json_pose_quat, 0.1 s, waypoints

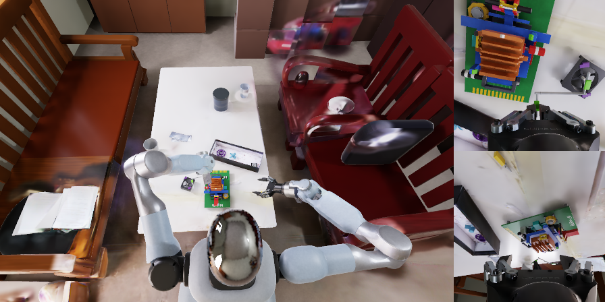R 424 -161 211, 37 71 -60, -89 45 -1, 78. L 555 126 120, 33 7 -94, -20 98 0, 7. Camera -90 32 1383, 53 -3 -85, -3 -100 2
{"right": {"position": [0.424, -0.161, 0.211], "rotation": [0.382, -0.469, 0.762, 0.230], "gripper": 0.078}, "left": {"position": [0.555, 0.126, 0.120], "rotation": [0.170, -0.097, 0.981, 0.018], "gripper": 0.007}}

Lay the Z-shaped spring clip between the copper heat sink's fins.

{"right": {"position": [0.423, -0.160, 0.210], "rotation": [0.384, -0.468, 0.762, 0.231], "gripper": 0.079}, "left": {"position": [0.536, 0.078, 0.133], "rotation": [0.156, -0.054, 0.986, 0.009], "gripper": 0.000}}
